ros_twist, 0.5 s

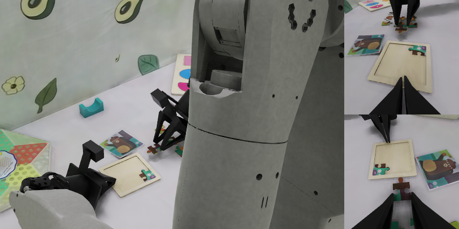R 400 45 36, 6 74 -67, 98 -16 -8, 28. L 382 206 17, 12 -89 -45, -99 -12 -1, 3. Camera -329 611 823, 61 -51 -61, -64 -77 0

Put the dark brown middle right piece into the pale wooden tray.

right_twist: {linear: {x: -0.006, y: 0.066, z: -0.015}, angular: {x: -0.01, y: 0.00, z: -0.02}}
right_gripper: {position: 0.024}
left_twist: {linear: {x: 0.000, y: 0.000, z: 0.000}, angular: {x: 0.00, y: 0.00, z: 0.00}}
left_gripper: {position: 0.004}
